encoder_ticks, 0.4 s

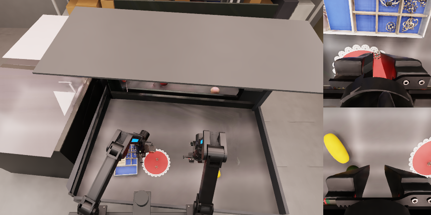R joints -8 125 54 -19 -1 -7, 298 -289 195, -2 0 -100, 1 100 0, 30. L joints -25 164 102 -26 1 59, 393 58 62, -2 -3 -100, 99 10 -2, 16. Camera -93 -47 1344, 57 -2 -82, -1 -100 2
1958,3473,2663,1828,2039,1972,30,1759,3912,3204,1747,2057,2724,16

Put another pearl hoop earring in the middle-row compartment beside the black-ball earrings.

1958,3473,2663,1828,2039,1972,30,1842,3934,3179,1799,2058,2820,11
